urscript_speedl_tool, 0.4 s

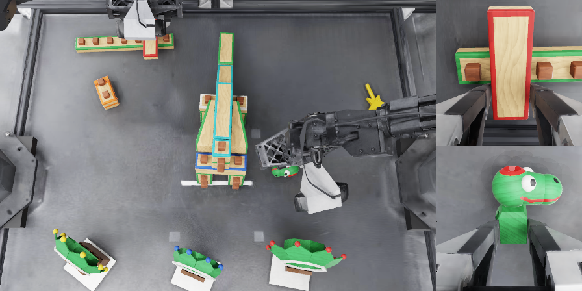R 144 758 210, -2 99 13, -96 2 -27, 22. L -149 762 498, -3 100 -2, -100 -4 -5, 31. Camera 806, 0 96 29, 100 0 0

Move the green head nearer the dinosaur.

speedl(in_tool([0.001, 0.000, 0.016, 0.00, 0.00, -0.01]), a=5) # right
rq_move(106) # right
speedl(in_tool([-0.002, -0.001, 0.001, 0.00, 0.00, 0.00]), a=5) # left
rq_move(255) # left
